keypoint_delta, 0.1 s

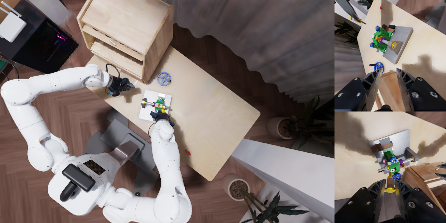R -28 1076 55, 0 89 45, -86 -23 46, 22. L -228 1115 202, 62 77 -12, -77 58 -25, 32. Camera 1280, 0 100 5, 100 0 0

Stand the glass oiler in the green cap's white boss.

R487514515493491514528505490 L500500500503498501496503499
